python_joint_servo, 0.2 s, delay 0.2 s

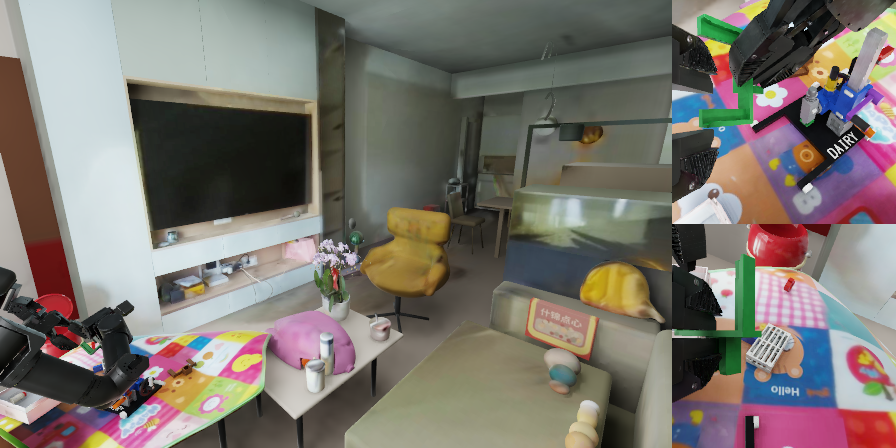R joints -43 -20 56 -106 -124 26 -63, 402 148 215, 27 61 -74, 11 -79 -61, 7. L joints -16 102 -38 -145 -1 15 -25, 359 213 236, 45 -43 -79, -70 38 -60, 33. Camera -243 -1218 1021, 89 39 -24, 41 -91 0
right.servo_j([-0.749, -0.350, 0.971, -1.854, -2.169, 0.448, -1.106])
right.gripper.move(0.007)
left.servo_j([-0.284, 1.779, -0.668, -2.537, -0.009, 0.254, -0.444])
left.gripper.move(0.033)

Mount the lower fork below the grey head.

right.servo_j([-0.749, -0.350, 0.974, -1.856, -2.171, 0.445, -1.104])
right.gripper.move(0.000)
left.servo_j([-0.232, 1.801, -0.657, -2.537, -0.010, 0.254, -0.386])
left.gripper.move(0.032)
